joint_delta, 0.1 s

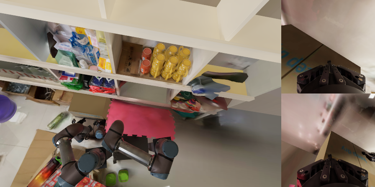R joints 146 11 65 -189 -122 36, 389 288 244, 63 -2 -77, -18 97 -18, 0. L joints 124 37 51 -207 -125 12, 468 562 87, 66 -26 -71, -7 91 -41, 0. Camera 76 -3 1923, 34 -12 -93, -14 -99 7

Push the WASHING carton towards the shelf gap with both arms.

R489497495506490487500 L485485508483503488501
